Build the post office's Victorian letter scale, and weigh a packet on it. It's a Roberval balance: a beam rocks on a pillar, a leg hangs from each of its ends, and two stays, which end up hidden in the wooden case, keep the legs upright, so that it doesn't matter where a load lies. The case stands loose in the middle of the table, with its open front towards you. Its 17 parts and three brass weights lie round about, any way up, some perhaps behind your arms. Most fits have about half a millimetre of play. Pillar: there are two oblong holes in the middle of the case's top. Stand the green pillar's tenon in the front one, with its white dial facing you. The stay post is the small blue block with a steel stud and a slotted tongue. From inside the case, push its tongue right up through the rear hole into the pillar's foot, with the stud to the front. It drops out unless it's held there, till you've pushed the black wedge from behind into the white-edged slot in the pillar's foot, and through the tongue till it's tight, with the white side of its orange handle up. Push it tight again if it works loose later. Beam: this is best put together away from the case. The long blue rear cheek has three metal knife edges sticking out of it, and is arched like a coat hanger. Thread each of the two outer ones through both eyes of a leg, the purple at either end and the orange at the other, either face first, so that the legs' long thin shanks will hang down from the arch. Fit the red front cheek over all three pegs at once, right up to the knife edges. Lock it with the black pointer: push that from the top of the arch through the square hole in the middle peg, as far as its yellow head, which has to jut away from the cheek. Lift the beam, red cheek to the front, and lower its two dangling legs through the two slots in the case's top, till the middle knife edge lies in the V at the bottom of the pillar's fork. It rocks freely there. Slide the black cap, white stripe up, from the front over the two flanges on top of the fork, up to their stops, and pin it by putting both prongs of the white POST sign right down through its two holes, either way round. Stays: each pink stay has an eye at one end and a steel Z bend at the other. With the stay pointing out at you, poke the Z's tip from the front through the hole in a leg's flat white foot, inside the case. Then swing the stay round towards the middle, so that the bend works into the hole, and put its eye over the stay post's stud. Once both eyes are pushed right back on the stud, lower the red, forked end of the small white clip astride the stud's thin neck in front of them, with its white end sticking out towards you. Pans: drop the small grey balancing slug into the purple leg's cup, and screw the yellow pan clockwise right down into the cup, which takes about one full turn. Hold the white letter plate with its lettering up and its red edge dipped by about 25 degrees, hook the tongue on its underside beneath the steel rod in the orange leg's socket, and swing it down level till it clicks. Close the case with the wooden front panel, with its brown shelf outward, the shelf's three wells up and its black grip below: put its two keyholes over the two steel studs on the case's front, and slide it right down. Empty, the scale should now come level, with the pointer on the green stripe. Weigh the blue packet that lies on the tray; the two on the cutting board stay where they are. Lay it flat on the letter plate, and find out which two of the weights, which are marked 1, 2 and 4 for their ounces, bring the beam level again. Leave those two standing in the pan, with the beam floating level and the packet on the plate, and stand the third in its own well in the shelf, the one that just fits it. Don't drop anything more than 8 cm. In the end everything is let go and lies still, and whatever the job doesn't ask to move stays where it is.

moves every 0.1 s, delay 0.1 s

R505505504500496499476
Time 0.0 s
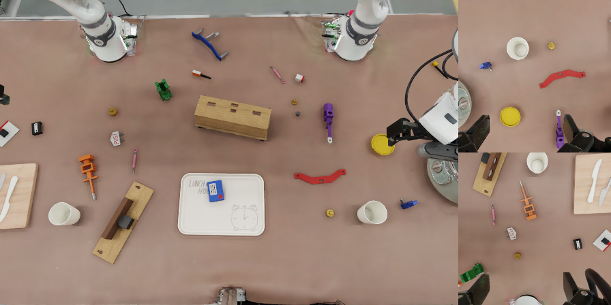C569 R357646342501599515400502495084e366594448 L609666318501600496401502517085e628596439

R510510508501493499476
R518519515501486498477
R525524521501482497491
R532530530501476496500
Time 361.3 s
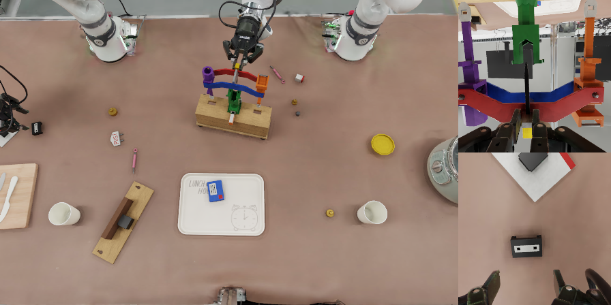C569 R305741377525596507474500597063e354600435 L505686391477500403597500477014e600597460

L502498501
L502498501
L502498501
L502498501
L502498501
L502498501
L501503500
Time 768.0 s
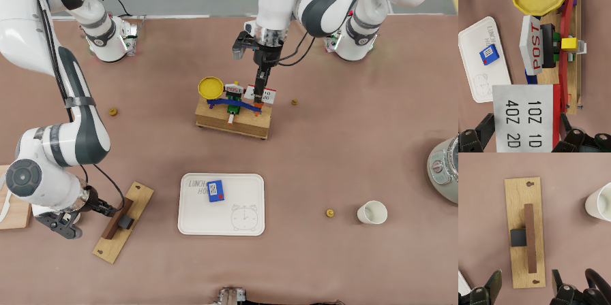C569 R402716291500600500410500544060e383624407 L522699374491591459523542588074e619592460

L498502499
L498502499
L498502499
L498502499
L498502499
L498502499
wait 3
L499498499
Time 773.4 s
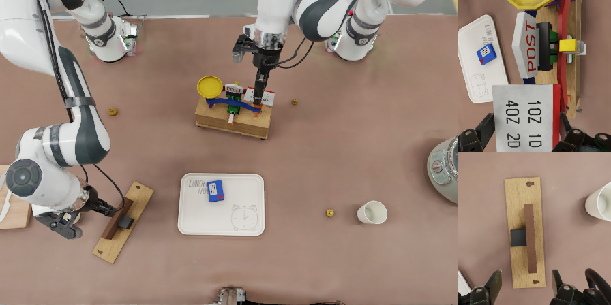C569 R402716291500600500410500544060e383624407 L522702374491591459522542588074e618592459

L501502506
L501502505
L501502505
L500501504
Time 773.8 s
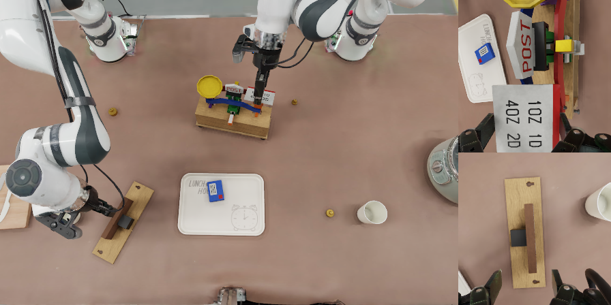C569 R402716291500600500410500544060e383624407 L522703375491591459521542588074e618592459

L500500504
L500499503
L500499503
L500499503
L500499503
L500499503
L500499502
L501499502
L501498502
L501498502
L501498502
L501498502
L501499502501499500490
L500499502501498499490
L501500503502498499490
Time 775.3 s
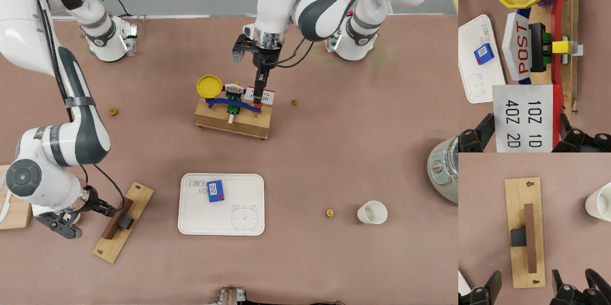C569 R402716291500600500410500544060e383624407 L522704376491591459521542588074e618592459

L501500503503498499490
L501500503504498499490
L501501503505498498490
L501500503505499498490
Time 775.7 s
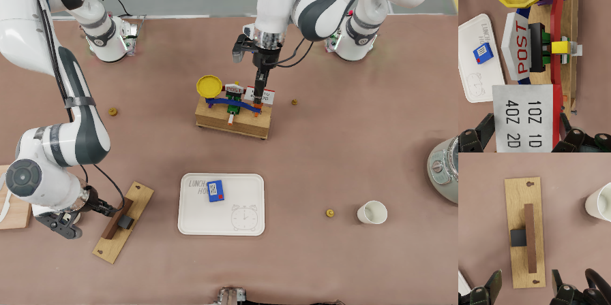C569 R402716291500600500410500544060e383624407 L523704376492591459520542589074e618592459

L500500502504500498490
L499499501503500498490
L499499501503500499490
L499499501503500499490
L499500501504500498490
L499501501506499498490
L499501501507499498490
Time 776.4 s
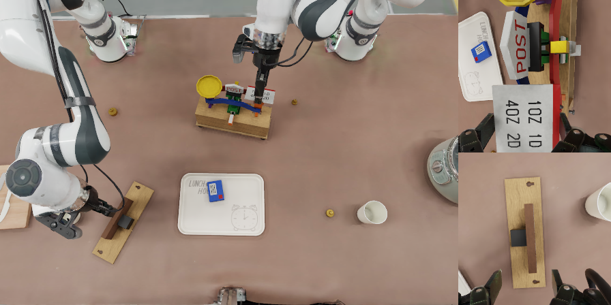C569 R402716291500600500410500544060e383624407 L523704377492592460519540590074e618592459

L499502501507500497490
L498502500507500497490
L498503499508500497490
L497504499508501497490
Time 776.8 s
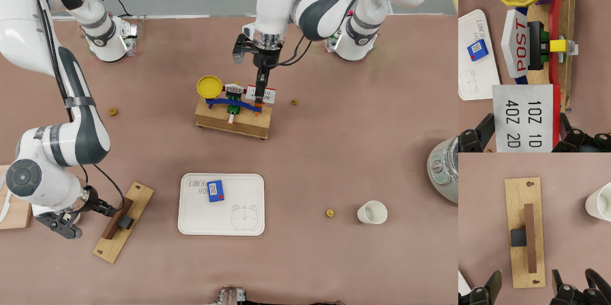C569 R402716291500600500410500544060e383624407 L523704377494593463518537591074e618592459

L497504499509501498490
L497505498509501498490
L497505498509501498490
L496504498508501498490
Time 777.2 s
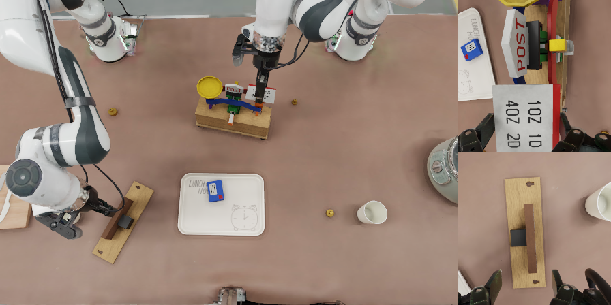C569 R402716291500600500410500544060e383624407 L524704377495594468518533593074e617592458

L496504498508501498490
L496504498509501498490
L496505498509501498490
L496505498509501498490
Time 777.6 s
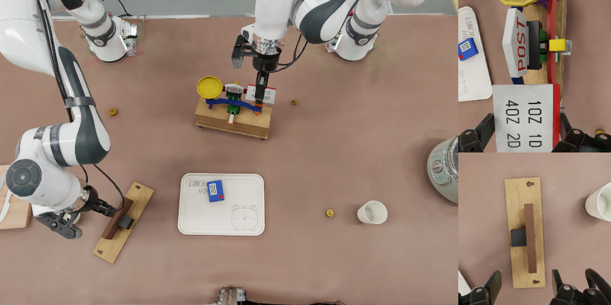C569 R402716291500600500410500544060e383624407 L524704377496596472518529594074e616593457

L496505498509501498490
L496505498509502498490
L496505498509502498490
L496505498509501498490
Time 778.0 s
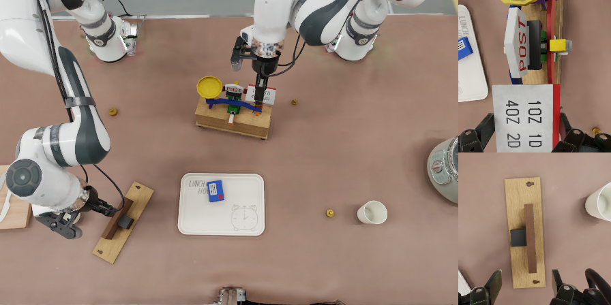C569 R402716291500600500410500544060e383624407 L524704377497597476519524595074e615593455

L496505499509501498490
L497505499510501498490
L497506500510501498490
L498507501510501498490
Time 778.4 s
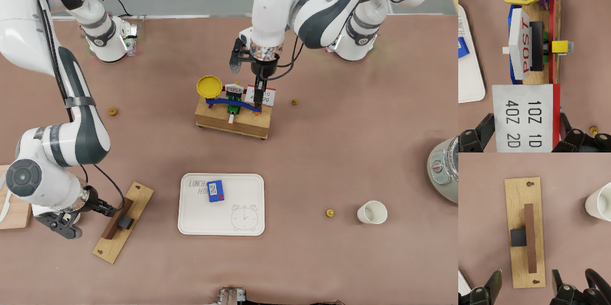C569 R402716291500600500410500544060e383624407 L523705377498598479519521596074e614594454

L498508502510501498490
L498510503511501498490
L497512504511501498490
L497514505511501498490
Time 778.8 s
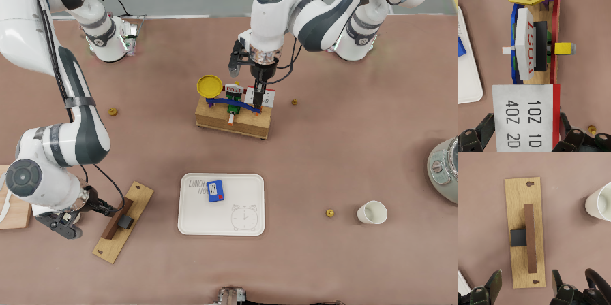C569 R402716291500600500410500544060e383624407 L523705376499599483519517597074e613594452

L497515506511501498490
L498514507511501499490
L499512507510501499490
L499512508509501499490
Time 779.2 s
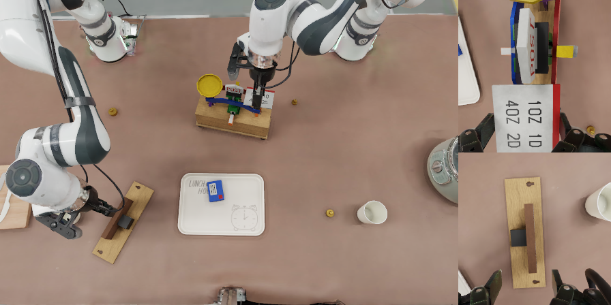C569 R402716291500600500410500544060e383624407 L522706375499599486520514597074e612595450

L499511508509501499490
L499511508509501499490
L499511508508501499490
L499511508508500499490
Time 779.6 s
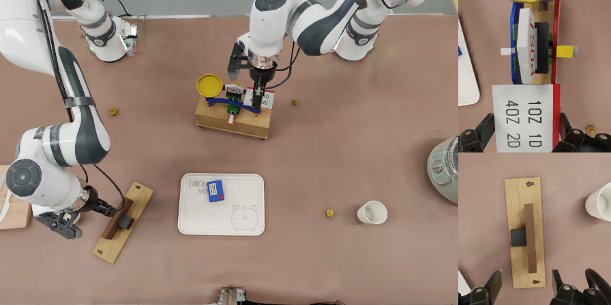C569 R402716291500600500410500544060e383624407 L522706375499599486520514597074e612595450

L499511508508500499490
L499511508508500499490
L499511508508500499490
L499511508508500499490
L499511508508500499490
L499511509507500499490
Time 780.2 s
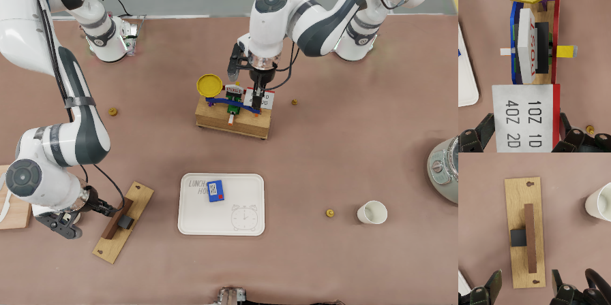C569 R402716291500600500410500544060e383624407 L522706375499599488520512597074e611595450

L499511509505500499490
L500509508504500499490
L501508508503500499490
L501506508
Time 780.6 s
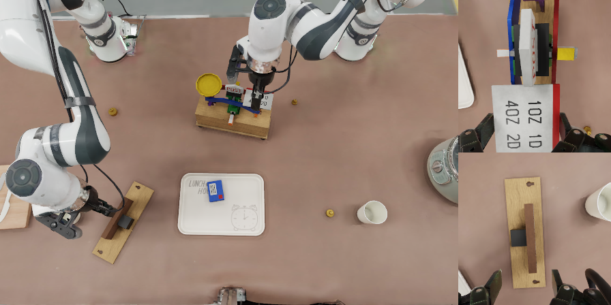C569 R402716291500600500410500544060e383624407 L522707375499600491520509598074e610596448

L502505508
L502505508
L502505508
L502505508
L502505508
L502505508
L502505508
L502505508
L502505507
L502503506501500499490
L502501504499500500490
L503499505497500500490
L503497505495500501490
L503496506494500501490
L504495506493500501490
L504495507493500501490
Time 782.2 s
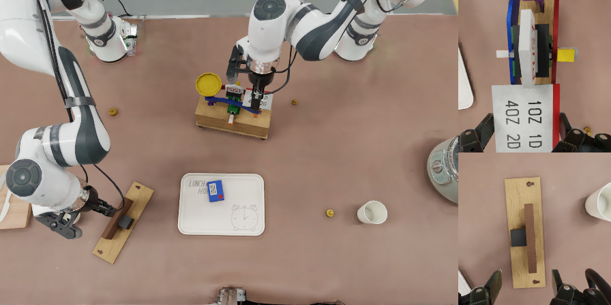C569 R402716291500600500410500544060e383624407 L522708375499600491520509597074e610596448

L504494506494500501490
L504494506494500501490
L504494506494500501490
L504494506494500501490
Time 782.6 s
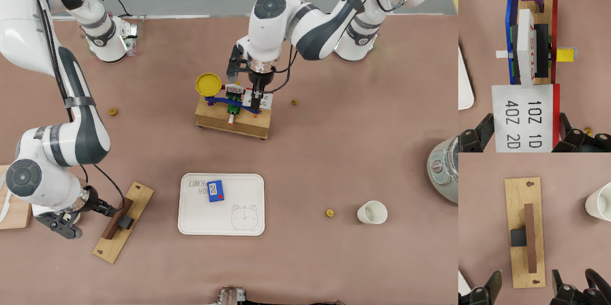C569 R402716291500600500410500544060e383624407 L522708376499600490521510597074e610596449

L504494506495500500490
L504494505495500500490
L504494505495500500490
L504494505495500500490
L504494505495500500490
L504494505495500500490
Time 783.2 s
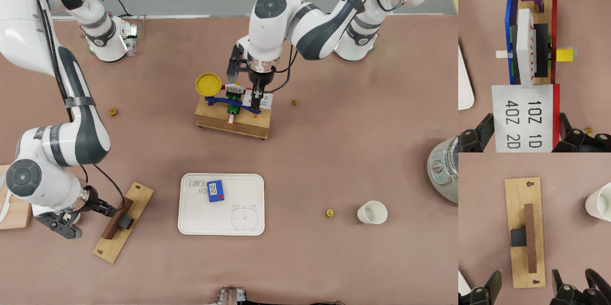C569 R402716291500600500410500544060e383624407 L522708376499599490521510597074e611595449

L504494505495500500490
L504494504496500501490
L503494503
L503494501
